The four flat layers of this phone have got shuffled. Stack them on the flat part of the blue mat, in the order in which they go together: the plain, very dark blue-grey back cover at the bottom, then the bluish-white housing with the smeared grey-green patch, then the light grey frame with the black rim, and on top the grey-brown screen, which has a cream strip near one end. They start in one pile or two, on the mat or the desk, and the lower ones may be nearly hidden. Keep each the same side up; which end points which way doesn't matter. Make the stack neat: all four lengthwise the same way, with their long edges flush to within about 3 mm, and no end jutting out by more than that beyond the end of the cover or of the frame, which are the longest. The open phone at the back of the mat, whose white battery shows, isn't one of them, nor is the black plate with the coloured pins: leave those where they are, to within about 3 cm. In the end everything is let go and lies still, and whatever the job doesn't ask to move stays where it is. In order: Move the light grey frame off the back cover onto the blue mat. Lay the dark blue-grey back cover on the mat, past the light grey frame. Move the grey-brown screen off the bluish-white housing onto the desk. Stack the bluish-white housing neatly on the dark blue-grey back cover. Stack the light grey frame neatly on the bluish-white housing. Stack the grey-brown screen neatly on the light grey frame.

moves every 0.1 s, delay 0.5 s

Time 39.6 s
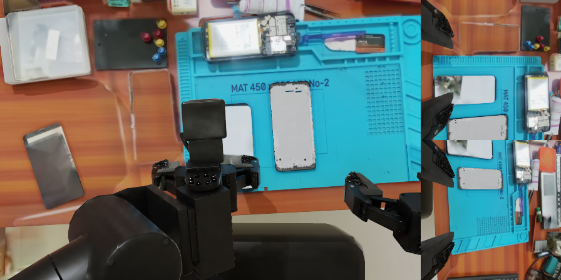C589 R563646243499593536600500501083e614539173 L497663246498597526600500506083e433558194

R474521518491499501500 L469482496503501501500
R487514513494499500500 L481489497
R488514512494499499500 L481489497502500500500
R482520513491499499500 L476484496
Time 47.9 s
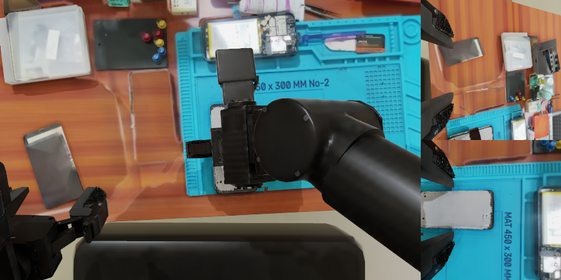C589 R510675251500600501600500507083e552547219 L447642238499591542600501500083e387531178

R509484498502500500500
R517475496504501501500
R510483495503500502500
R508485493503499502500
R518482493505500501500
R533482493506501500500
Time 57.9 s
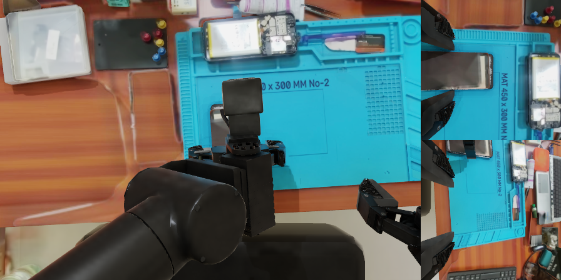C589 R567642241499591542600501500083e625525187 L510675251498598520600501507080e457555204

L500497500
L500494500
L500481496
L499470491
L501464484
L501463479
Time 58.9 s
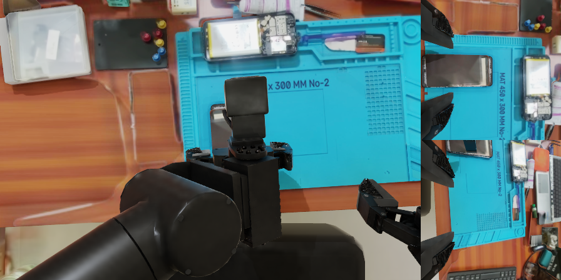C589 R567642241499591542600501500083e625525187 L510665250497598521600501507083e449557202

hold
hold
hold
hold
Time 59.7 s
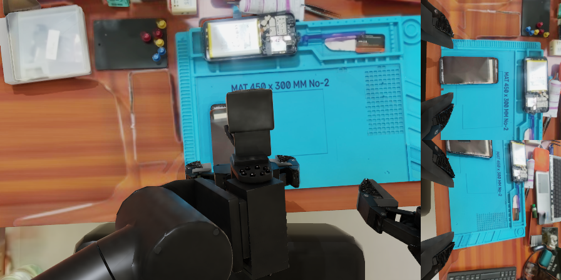C589 R567642241499591542600501500083e625525187 L511658245498598520600501507083e443558198

hold
hold
hold
hold
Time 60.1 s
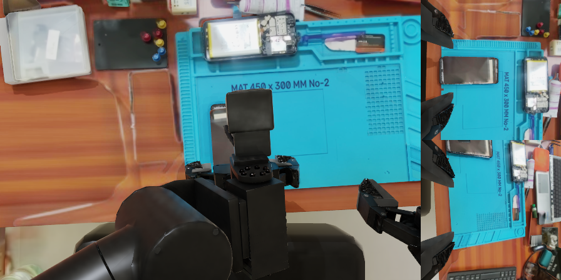C589 R567642241499591542600501500083e625525187 L511658245498598520600501507083e443558198

hold
hold
hold
hold
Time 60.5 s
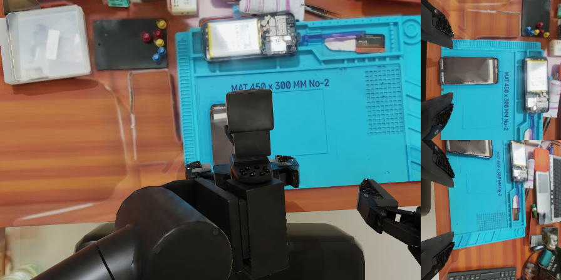C589 R567642241499591542600501500083e625525187 L511658245498598520600501507083e443558198

done
